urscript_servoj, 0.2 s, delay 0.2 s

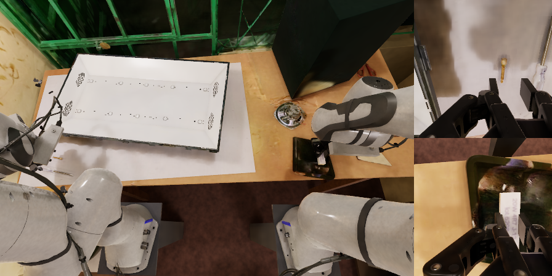R joints -16 -7 -2 -167 -7 147 -10, 256 -397 41, -24 1 -97, 5 100 0, 22. L joints 69 3 -12 -158 25 170 -49, 247 651 56, 3 18 -98, -98 17 0, 35. Camera 3 1 833, 37 4 -93, 2 -100 -4
servoj([-0.2817, -0.1174, -0.0346, -2.9217, -0.1214, 2.5630, -0.1811]) # right
rq_move(191) # right
servoj([1.2094, 0.0564, -0.2102, -2.7582, 0.4447, 2.9606, -0.8505]) # left
rq_move(155) # left

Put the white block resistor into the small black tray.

servoj([-0.2817, -0.0885, -0.0332, -2.9213, -0.1206, 2.5924, -0.1735]) # right
rq_move(255) # right
servoj([1.1722, 0.1540, -0.1328, -2.7243, 0.6525, 3.0098, -1.0270]) # left
rq_move(178) # left
